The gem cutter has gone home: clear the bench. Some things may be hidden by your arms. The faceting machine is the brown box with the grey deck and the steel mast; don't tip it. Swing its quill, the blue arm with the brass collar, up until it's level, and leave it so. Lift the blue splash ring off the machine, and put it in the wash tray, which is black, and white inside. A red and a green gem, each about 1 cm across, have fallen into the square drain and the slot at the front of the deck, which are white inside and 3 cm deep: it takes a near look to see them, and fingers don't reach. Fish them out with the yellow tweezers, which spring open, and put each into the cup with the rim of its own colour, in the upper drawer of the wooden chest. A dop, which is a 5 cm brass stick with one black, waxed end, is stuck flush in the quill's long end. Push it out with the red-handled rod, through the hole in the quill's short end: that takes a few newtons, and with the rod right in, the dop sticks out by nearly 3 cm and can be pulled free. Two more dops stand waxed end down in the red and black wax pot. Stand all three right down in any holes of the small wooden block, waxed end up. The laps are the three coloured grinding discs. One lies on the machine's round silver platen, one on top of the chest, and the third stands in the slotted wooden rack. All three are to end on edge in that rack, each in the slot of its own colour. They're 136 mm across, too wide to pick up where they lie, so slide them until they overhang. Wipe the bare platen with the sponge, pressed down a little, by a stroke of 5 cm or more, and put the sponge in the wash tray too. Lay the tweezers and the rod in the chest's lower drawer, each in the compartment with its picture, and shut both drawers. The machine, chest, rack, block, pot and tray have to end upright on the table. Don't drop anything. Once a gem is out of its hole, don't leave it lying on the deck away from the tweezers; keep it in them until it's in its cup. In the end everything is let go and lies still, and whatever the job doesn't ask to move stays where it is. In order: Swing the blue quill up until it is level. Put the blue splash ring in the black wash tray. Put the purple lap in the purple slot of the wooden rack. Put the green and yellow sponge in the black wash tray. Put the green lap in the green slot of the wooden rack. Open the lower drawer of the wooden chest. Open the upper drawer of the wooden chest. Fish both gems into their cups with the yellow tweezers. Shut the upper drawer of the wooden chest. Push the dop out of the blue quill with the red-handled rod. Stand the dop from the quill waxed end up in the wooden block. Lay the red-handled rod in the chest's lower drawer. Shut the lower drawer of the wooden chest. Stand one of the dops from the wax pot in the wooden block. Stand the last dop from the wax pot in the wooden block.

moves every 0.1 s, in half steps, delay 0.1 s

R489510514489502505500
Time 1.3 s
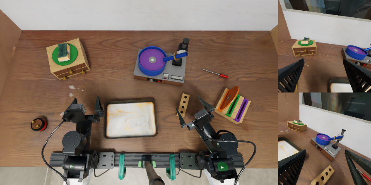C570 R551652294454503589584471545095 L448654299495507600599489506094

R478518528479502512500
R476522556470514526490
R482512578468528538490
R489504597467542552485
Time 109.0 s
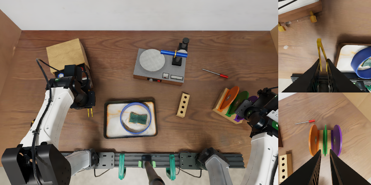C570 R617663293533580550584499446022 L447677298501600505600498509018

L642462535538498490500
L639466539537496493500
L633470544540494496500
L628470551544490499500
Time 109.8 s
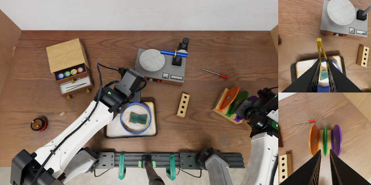C570 R617663293533580550584499446022 L497664313514585551599488493018

L618492567550492507500
L618496567551494508500
L619506566552494510500
L618514567551496513500
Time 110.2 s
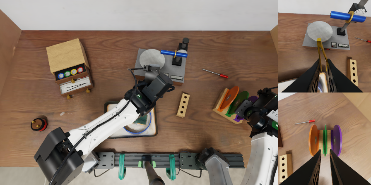C570 R617663293533580550584499446022 L518662322517570569599489488018

L616526563552498515500
L613534562552500515500
L597536553546500517500
L582538544541500520500
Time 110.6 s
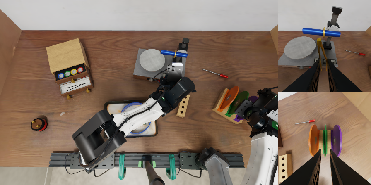C570 R617663293533580550584499446022 L544663334520543588598489483018

L550538529529498519500
L526542516520496517500
L507544505510496515500
L504544503505496511500
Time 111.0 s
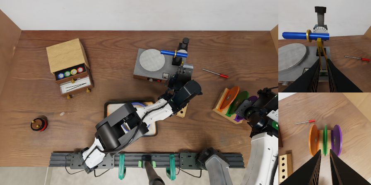C570 R617663293533580550584499446022 L553666339520530593598495481018

L502536499504498507500
L504534498503498505500
L503530496
L502532495499498507500
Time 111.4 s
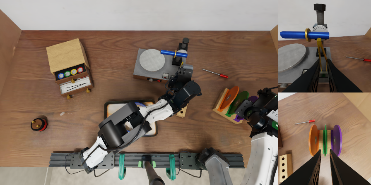C570 R617663293533580550584499446022 L553668340518527594598497482018

L502532495499498507500
L502530495501500506500
L503524496
L498516496
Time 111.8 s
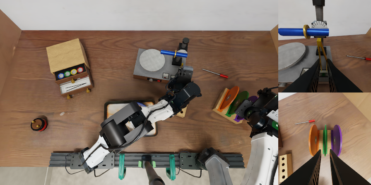C570 R617663293533580550584499446022 L553670340518527595598498482018

L496510497
L497506499
L496508497
L496508497
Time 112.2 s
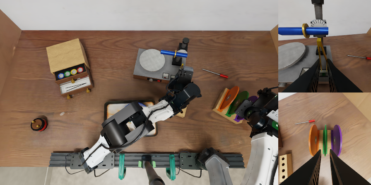C570 R617663293533580550584499446022 L554671340517527595598500482018

L496508497
L496508497
L497506499
L499504498
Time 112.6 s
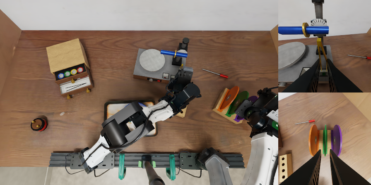C570 R617663293533580550584499446022 L553672340517527595598500482018

hold
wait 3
L501506497
L500514496498500501500
L500524496
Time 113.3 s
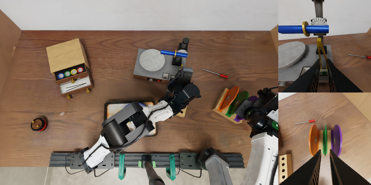C570 R617663293533580550584499446022 L553672339517527595598500482018

L498530496
L497530499
L498528501
L498518501
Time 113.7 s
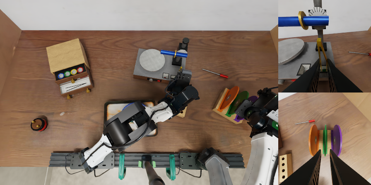C570 R617663293533580550584499446022 L553677339517528594598501481018

L501510502
hold
hold
L501496502
